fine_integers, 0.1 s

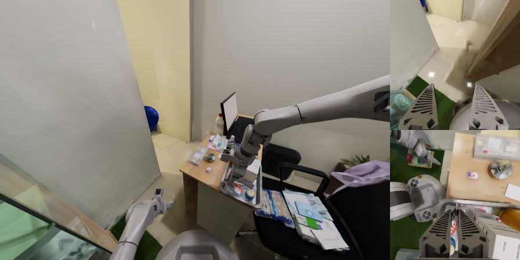R 416 -176 65, 5 12 -99, 93 -38 0, 20. L 416 237 -217, 46 1 -89, 0 -100 -2, 119. Base. Camera 49 24 642, 84 0 -54, 0 -100 1
41565,-17601,6541,-25434,-17062,-1700,2026,41636,23673,-21666,-30359,50,-7478,11893,0,0,0

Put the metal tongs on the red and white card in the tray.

41298,-17940,6666,-24683,-18050,-1687,1391,41637,23677,-21660,-30358,50,-7479,11895,-2,-1,5
